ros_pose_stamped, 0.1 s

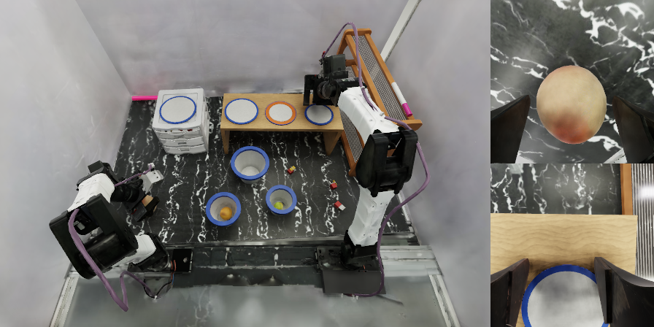R 533 -245 191, 73 0 -69, -1 -100 -1, 72. L 188 386 45, 28 -32 -91, -78 -63 -1, 89. Camera -122 11 846, 51 2 -86, 0 -100 -2
right_pose: {position: {x: 0.5329, y: -0.2451, z: 0.1911}, orientation: {x: -0.919, y: 0.009, z: -0.395, w: 0.003}}
right_gripper: {position: 0.0723}
left_pose: {position: {x: 0.1882, y: 0.3858, z: 0.0454}, orientation: {x: 0.881, y: -0.421, z: 0.198, w: 0.086}}
left_gripper: {position: 0.0892}

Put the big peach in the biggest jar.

right_pose: {position: {x: 0.5291, y: -0.2499, z: 0.1855}, orientation: {x: -0.919, y: 0.009, z: -0.393, w: -0.002}}
right_gripper: {position: 0.0728}
left_pose: {position: {x: 0.1873, y: 0.3836, z: 0.0445}, orientation: {x: 0.881, y: -0.421, z: 0.197, w: 0.087}}
left_gripper: {position: 0.0761}
